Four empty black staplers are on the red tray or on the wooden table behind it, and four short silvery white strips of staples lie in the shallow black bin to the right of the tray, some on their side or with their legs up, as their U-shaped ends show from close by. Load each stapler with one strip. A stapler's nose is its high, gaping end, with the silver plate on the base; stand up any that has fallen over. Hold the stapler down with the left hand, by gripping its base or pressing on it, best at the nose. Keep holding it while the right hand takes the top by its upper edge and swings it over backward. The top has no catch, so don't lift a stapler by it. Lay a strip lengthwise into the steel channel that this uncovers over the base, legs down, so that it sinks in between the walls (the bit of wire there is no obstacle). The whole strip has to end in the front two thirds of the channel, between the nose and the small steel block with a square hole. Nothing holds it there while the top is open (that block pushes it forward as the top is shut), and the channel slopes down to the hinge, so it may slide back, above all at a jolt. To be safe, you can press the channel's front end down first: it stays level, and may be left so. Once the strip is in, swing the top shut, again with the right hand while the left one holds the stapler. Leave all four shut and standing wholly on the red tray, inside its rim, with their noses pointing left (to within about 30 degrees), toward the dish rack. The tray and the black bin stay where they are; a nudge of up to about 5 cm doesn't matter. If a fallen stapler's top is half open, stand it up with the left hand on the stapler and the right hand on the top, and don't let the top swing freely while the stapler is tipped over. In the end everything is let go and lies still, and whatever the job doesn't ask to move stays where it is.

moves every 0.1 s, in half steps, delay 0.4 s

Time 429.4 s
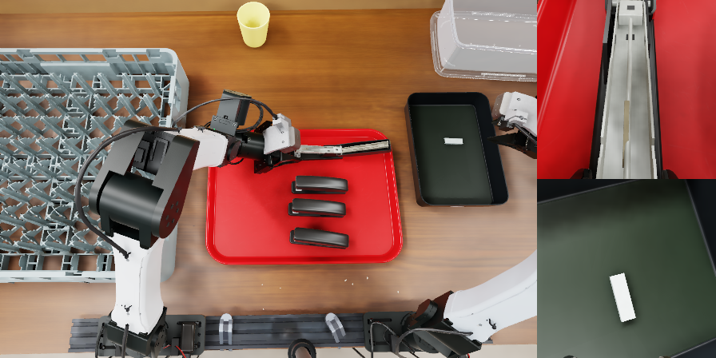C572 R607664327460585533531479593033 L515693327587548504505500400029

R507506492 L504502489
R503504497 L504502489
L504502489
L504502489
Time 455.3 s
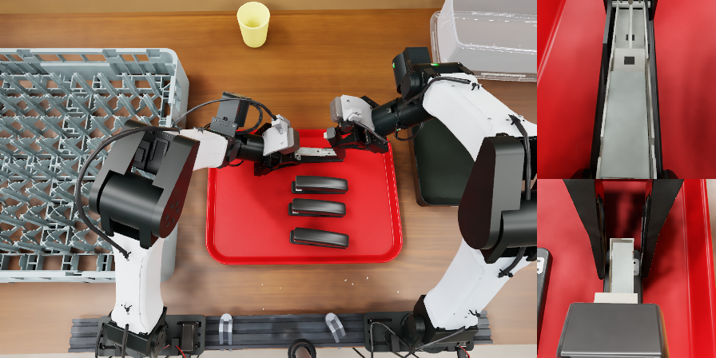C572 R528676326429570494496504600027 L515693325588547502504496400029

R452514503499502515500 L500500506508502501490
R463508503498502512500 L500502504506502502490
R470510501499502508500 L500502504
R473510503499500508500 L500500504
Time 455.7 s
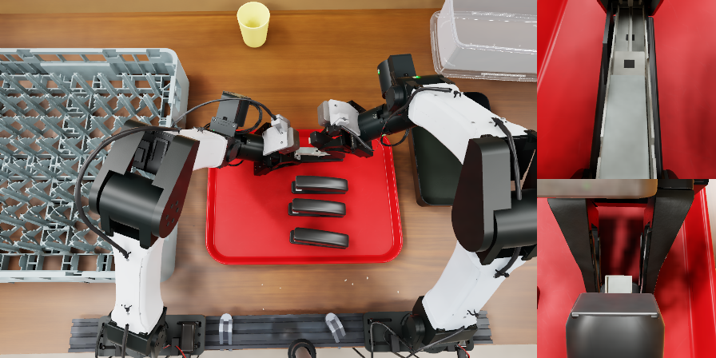C572 R523679326425566496497502600026 L515693326588547502504497400029

R471514502 L500500504
R475508503 L500500504
R479506505 L500500504
R481506506 L500500504
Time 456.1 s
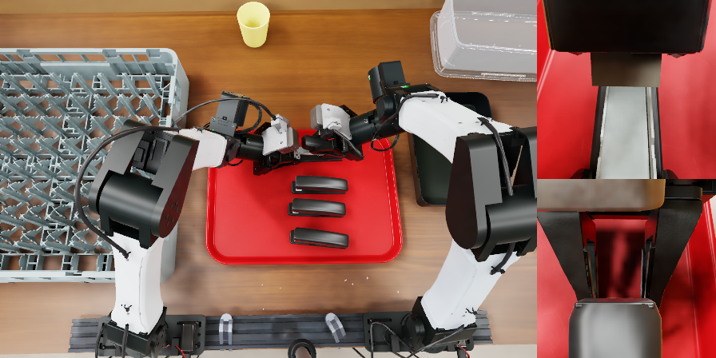C572 R520682326423564496497502600026 L515693326588547502504497400029

R481510506 L500500504
R481510506 L500500504
R481510506 L500500504
R483506504 L500500504
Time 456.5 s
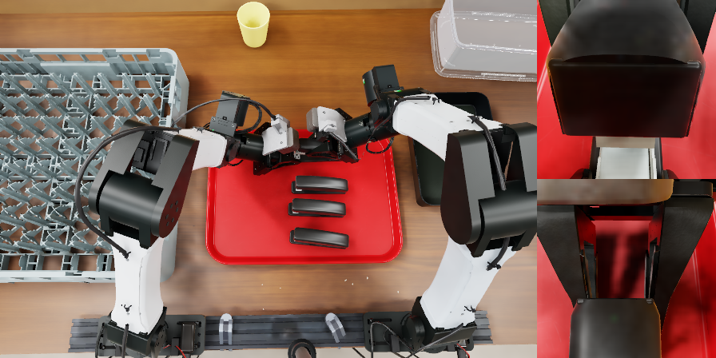C572 R518684326423563495497503600026 L515693326588547502504498400029

R485502505 L500500504
R487498506 L500500504
R487496506502500501526 L500500504
R487496506502500501526 L500500504
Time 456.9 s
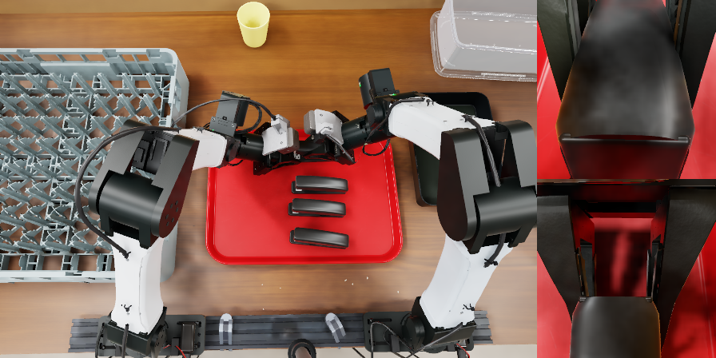C572 R517687326422563495497504600026 L515693326588547503504498400029

R488496504502500501513 L500500504
R490498503 L500500504
R494498500 L500500504
L500500504
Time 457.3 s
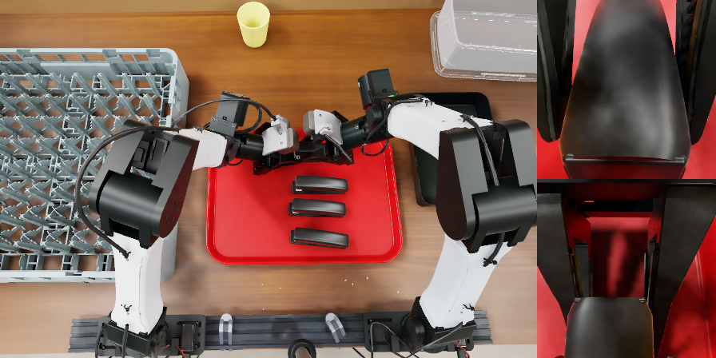C572 R517687326422563496497503600052 L515693326588547502503499400029

L500500504
L500500504
L500500504
L500500504
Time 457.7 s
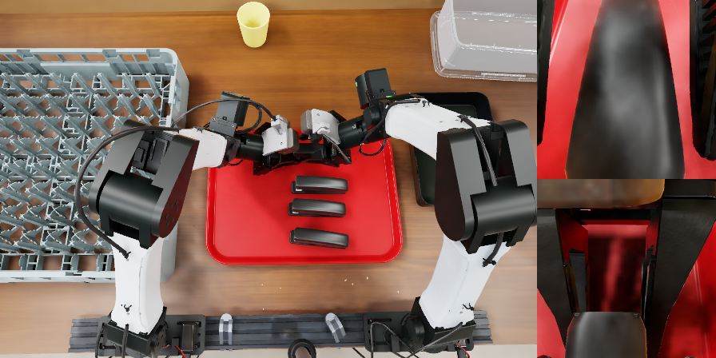C572 R516687326422563496497503600052 L515693326588547502503499400029

L500500504
L500500504
L500500504
L500500504
L500500504
L500500504
L500500504
L500500504
L500500504
R511472506504502501500 L500500504502498501520
R520444514508502501500 L500500504502498501520
R526422521512504502500 L501502503500498500517
R535400520516506504500
R543392516514510503500
R540404509512510502500
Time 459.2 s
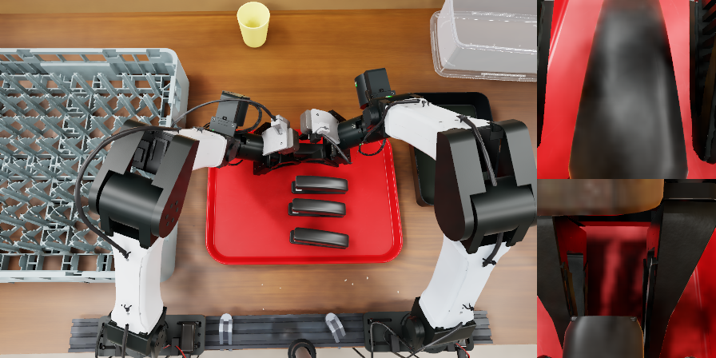C572 R516686325422563495497505600052 L515693326588547503504500400046

R543420499510512502500 L482480508504498500500
R548436486506514502500 L464456516509498499500
R557446474500516500500 L451434522512498496500
R543466478497512501500 L458432527517498496500
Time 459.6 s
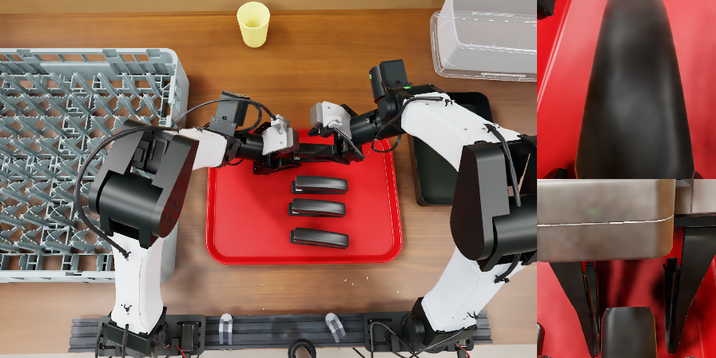C572 R521674324422563499500503600052 L515693326588547503504499400047

R546474475500510500500 L466408523518500492500
R549482467502510501500 L478392513516504491500
R552480464504510501500 L482376513519506488500
R536480477506506502500 L496380522525508484500
